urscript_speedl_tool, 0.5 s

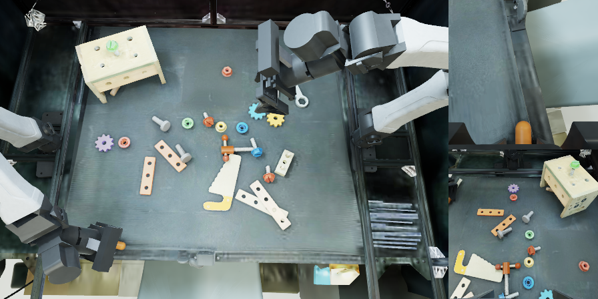R 87 601 319, -74 67 4, 3 -2 100, 73. L -280 848 10, 57 81 -11, -22 2 -98, 39. Camera 862, 1 95 31, 100 -1 0

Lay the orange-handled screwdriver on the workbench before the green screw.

speedl(in_tool([0.000, 0.000, 0.000, 0.00, 0.00, 0.00]), a=5) # right
rq_move(3) # right
speedl(in_tool([0.001, 0.002, 0.001, 0.00, 0.00, 0.00]), a=5) # left
rq_move(255) # left
